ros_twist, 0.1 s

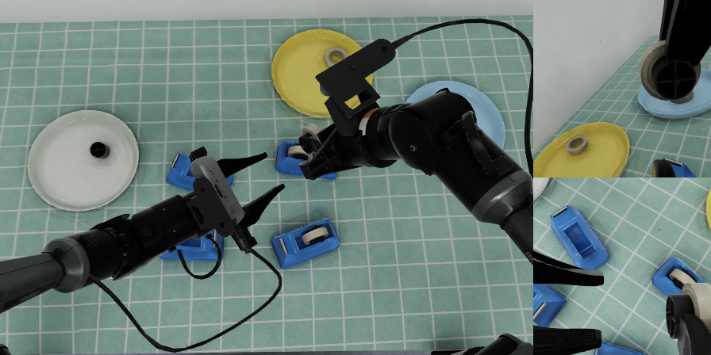R 290 -99 225, 40 37 -84, 57 -82 -9, 11. L 261 -24 175, 54 -81 -20, -82 -47 -33, 42. Camera -1 0 858, 35 -3 -93, -3 -100 3

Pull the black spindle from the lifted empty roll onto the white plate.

right_twist: {linear: {x: 0.000, y: 0.000, z: 0.000}, angular: {x: 0.00, y: 0.00, z: 0.00}}
right_gripper: {position: 0.000}
left_twist: {linear: {x: -0.003, y: 0.001, z: -0.002}, angular: {x: 0.00, y: 0.00, z: 0.00}}
left_gripper: {position: 0.043}
